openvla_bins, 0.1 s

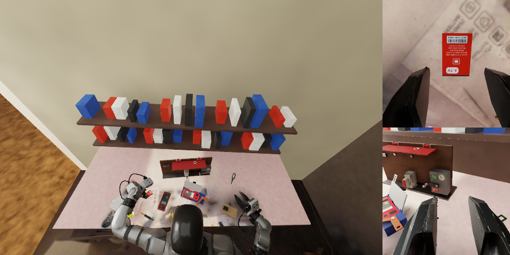R 265 379 812, -50 -58 64, 87 -33 37, 29. L -299 429 940, 15 57 81, 68 54 -50, 53. Camera 1021, 3 -70 -72

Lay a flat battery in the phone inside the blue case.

128 128 128 128 128 128 98 128 129 129 127 127 128 168
